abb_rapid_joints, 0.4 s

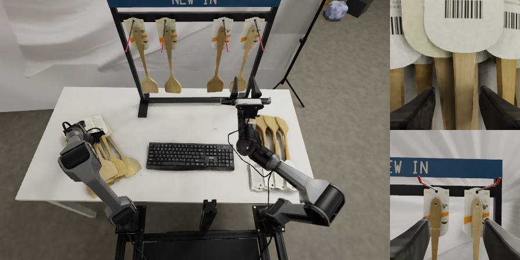R joints 33 77 -58 52 -54 -55, 364 -146 484, 93 0 36, 0 -100 1, 50. L joints 35 112 -71 -4 38 5, 344 540 53, 24 12 -96, 55 -83 3, 44. Camera -146 24 1016, 51 0 -86, 0 -100 0
T_ROB_R: MoveAbsJ [33.5,77.2,-58.3,52.2,-54.2,-55.2], vmax, fine, tool0;
T_ROB_R: g_MoveTo 50.5;
T_ROB_L: MoveAbsJ [35.0,112.3,-70.7,-4.2,37.9,5.2], vmax, fine, tool0;
T_ROB_L: g_MoveTo 44.2;

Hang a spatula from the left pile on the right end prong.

T_ROB_R: g_MoveTo 49.7;
T_ROB_L: MoveAbsJ [34.8,112.2,-70.3,-4.6,37.5,5.7], vmax, fine, tool0;
T_ROB_L: g_MoveTo 43.6;
